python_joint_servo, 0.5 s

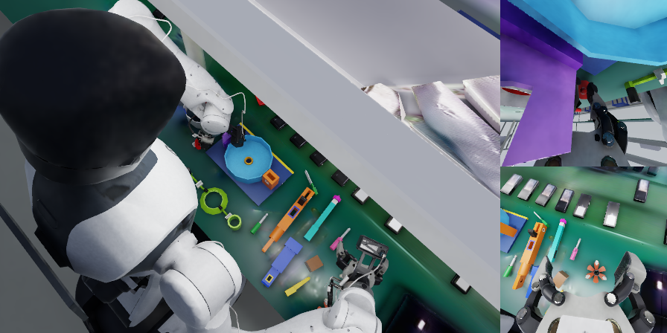R joints -106 -63 137 -113 -33 -44 65, 350 -460 164, 75 28 -60, 34 -94 0, 120. L joints -6 -69 35 -99 -10 22 -65, 284 149 37, -17 22 -96, -79 -62 0, 11. Camera 54 -318 1131, 24 25 -94, 71 -70 0
right.servo_j([-1.843, -1.102, 2.396, -1.971, -0.575, -0.761, 1.141])
right.gripper.move(0.120)
left.servo_j([-0.111, -1.196, 0.618, -1.725, -0.171, 0.378, -1.142])
left.gripper.move(0.011)

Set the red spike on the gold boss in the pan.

left.servo_j([-0.171, -1.166, 0.597, -1.782, -0.191, 0.387, -1.179])
left.gripper.move(0.000)
